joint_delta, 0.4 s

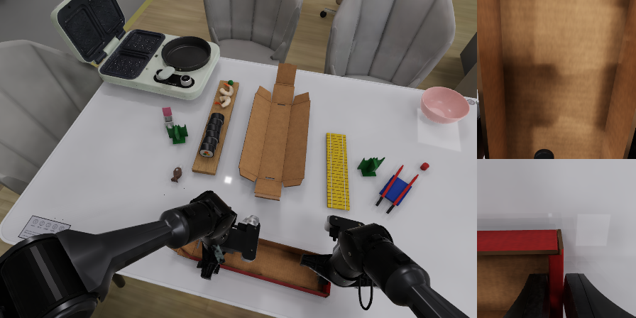R joints 26 101 -60 -2 52 30, 283 -159 24, 0 0 -100, -4 -100 0, 9. L joints -35 111 -69 -2 51 57, 295 86 14, 1 -1 -100, -100 4 -1, 79. Camera 105 -3 695, 54 12 -83, 22 -97 0

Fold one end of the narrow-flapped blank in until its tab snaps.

R499498503500499499491 L496500499505503494505
